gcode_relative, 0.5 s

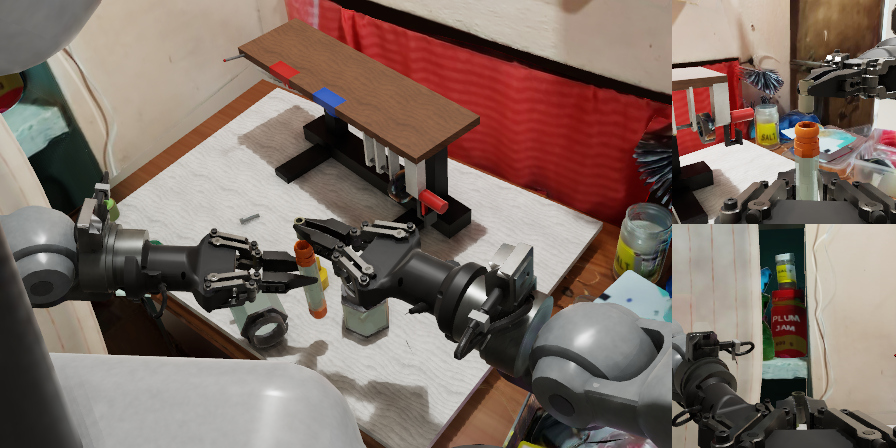R 380 -47 225, 50 87 0, 87 -50 0, 11. L 381 -40 152, 15 -97 -21, -99 -15 1, 20. Camera -123 -199 736, 69 16 -70, 12 -99 -12

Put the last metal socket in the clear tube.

T1 G91 G1 X0.2 Y0.4 Z-1.4 A0.0 B0.0 C0.0 S0.1
T2 G91 G1 X0.0 Y0.0 Z0.0 A0.0 B0.0 C0.0 S7.0
